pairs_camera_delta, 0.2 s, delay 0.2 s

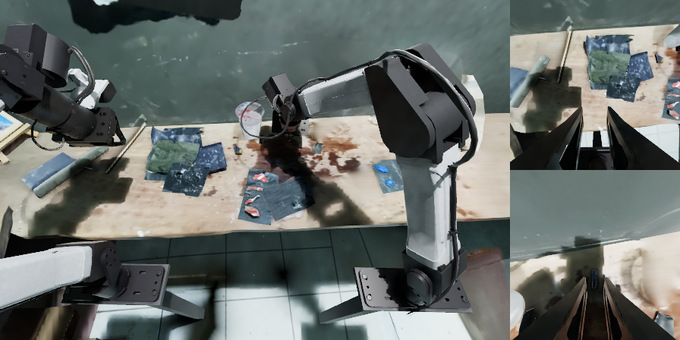R 111 -136 751, 13 -2 99, 99 8 -13, 26. L -308 -65 510, 5 20 98, 100 0 -5, 34. Camera 559, -3 -58 -81

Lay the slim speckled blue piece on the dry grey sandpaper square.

R: position x=+0 y=-7 z=+2 rotation rx=+1.8 ry=-0.6 rz=+1.0 grip=-1 | L: position x=+0 y=+0 z=+0 rotation rx=-0.1 ry=+0.0 rz=+0.1 grip=+1
